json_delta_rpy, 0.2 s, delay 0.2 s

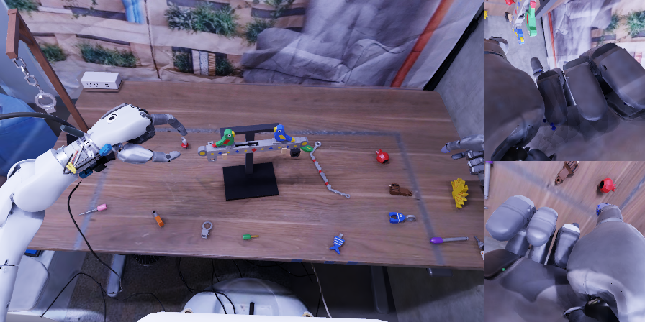R 561 -515 213, 27 51 -82, 0 85 53, 37, tips -51 -141 240, -48 -187 240, -19 -135 143, 4 -133 146, 21 -137 140. L 445 173 351, 30 -60 -74, 83 -22 51, 36, tips -82 144 217, -83 190 217, -35 141 113, -14 141 110, 7 145 107. Camera 30 10 881, 58 4 -81, 6 -100 0

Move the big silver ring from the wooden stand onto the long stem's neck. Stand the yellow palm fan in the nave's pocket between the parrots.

{"right": {"position": {"x": -3.7, "y": -20.8, "z": -16.8}, "rotation": {"roll": -5.3, "pitch": 0.3, "yaw": -1.0}, "grip": 0.37}, "left": {"position": {"x": -4.1, "y": 16.5, "z": -1.1}, "rotation": {"roll": -3.1, "pitch": 3.5, "yaw": 2.2}, "grip": 0.37}}
